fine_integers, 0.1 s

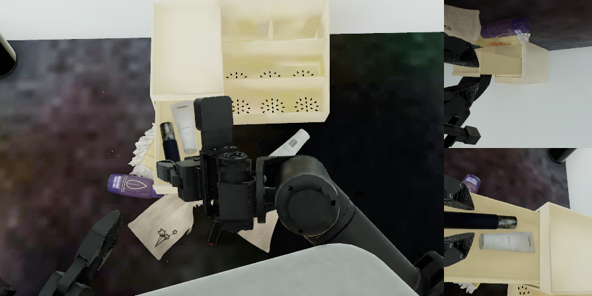R 405 85 95, 45 38 -81, 23 -92 -31, 34. L 300 185 117, 87 -49 -1, 1 0 100, 23. Camera 147 8 883, 34 -1 -94, -2 -100 0
40459,8457,9509,-26736,-2091,-7064,3433,29983,18467,11726,14131,8261,8172,2272

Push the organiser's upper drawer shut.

40125,7261,13030,-26474,-1943,-7810,3418,29976,18459,11722,14127,8266,8177,2392
